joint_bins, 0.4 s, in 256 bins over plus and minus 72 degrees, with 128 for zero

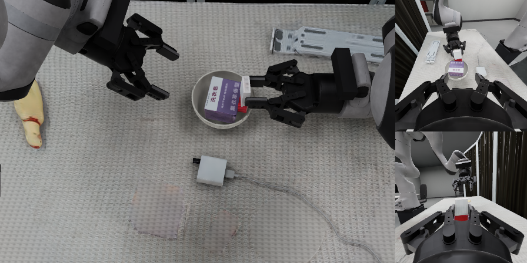R joints -3 47 -13 -114 82 73 158, 500 -122 106, -2 100 7, 100 2 -8, 33. L joints -23 21 18 -122 -66 112 94, 508 34 155, -15 -77 -62, -98 19 0, 70. Camera 108 -22 859, 38 0 -92, 1 -100 0

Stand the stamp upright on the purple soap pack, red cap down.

128 128 128 128 128 128 128 0 128 128 128 128 128 128 128 210
